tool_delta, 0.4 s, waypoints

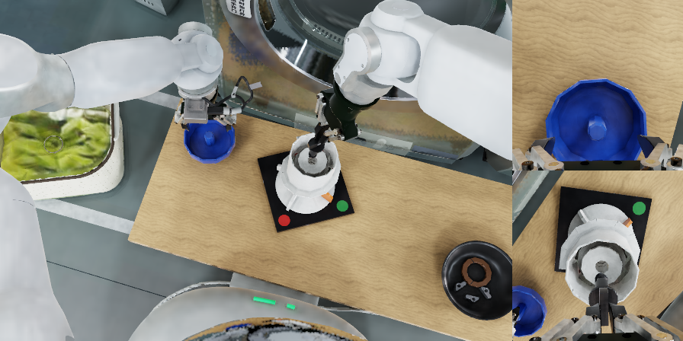R 112 860 348, -21 98 -6, 39 3 -92, 8. L -106 1056 454, 0 100 0, -100 0 2, 82. Camera 1264, 0 95 32, 100 0 0

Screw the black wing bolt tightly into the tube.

R503499514496501489493 L500500500500500500501
